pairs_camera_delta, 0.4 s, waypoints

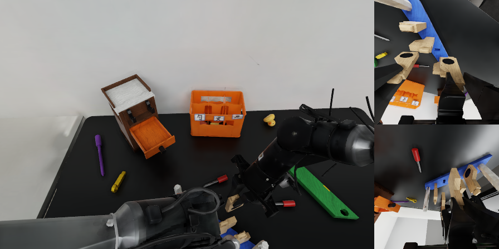R 116 178 477, -41 71 58, 38 71 -60, 13. L 6 209 462, -4 38 92, -92 34 -18, 28. Camera 628, -4 -65 -76

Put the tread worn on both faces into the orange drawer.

R: position x=-50 y=+18 z=+5 rotation rx=-1.8 ry=+1.5 rz=+2.0 grip=-6 | L: position x=-29 y=-27 z=-46 rotation rx=-4.4 ry=+0.6 rz=-9.0 grip=-5
